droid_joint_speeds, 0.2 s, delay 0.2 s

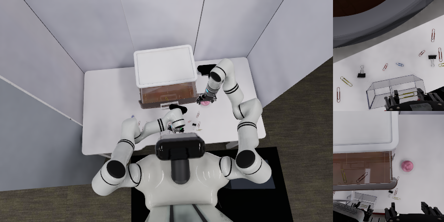R joints 60 96 -85 -83 50 127 39, 347 -182 303, 0 0 -100, 6 -100 0, 63. L joints -65 -127 133 68 -39 -86 -60, 250 -18 98, 8 0 -100, -28 -96 -2, 48. Camera -20 41 1324, 31 -1 -95, -7 -100 -1

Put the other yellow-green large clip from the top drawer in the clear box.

[0.00, 0.00, 0.00, 0.00, 0.00, 0.00, 0.00, 0.00, -0.24, 0.29, 0.07, 0.32, -0.40, -0.15, -0.28, 0.07]
